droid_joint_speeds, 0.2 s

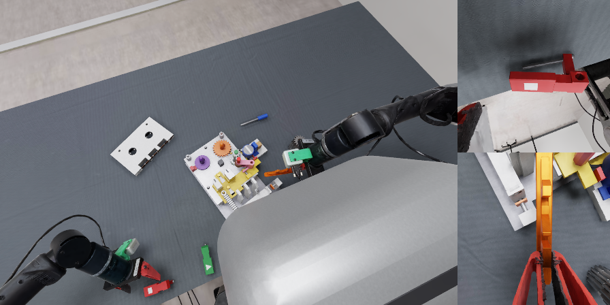R joints 26 118 -31 -22 -67 12, 280 -189 135, 11 37 -92, 97 -23 2, 5. L joints -13 108 -54 -11 80 -40, 170 333 74, -54 -25 -81, -8 -94 34, 98. Camera 169 76 773, 34 -15 -93, -40 -91 0

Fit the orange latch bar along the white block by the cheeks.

[-0.05, 0.86, -0.12, 0.05, -0.10, -0.52, 1.00, 0.00, 0.00, 0.00, 0.00, 0.00, 0.00, 0.00]
